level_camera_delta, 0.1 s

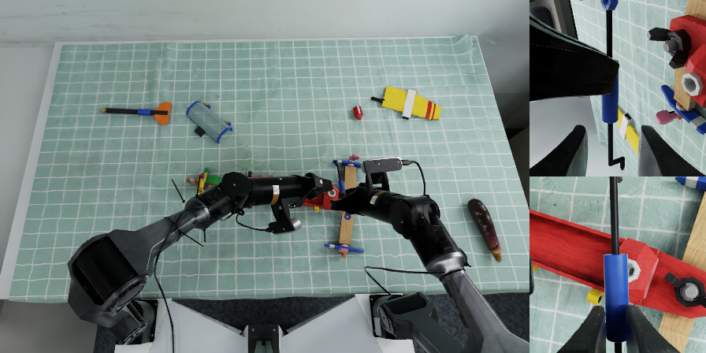R 186 766 245, -30 86 41, 95 24 20, 11. L 131 749 260, 85 47 23, -51 86 10, 26. Camera 928, 0 93 36, 100 0 0

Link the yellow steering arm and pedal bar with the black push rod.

R500500500500500500489 L509502506501499500499
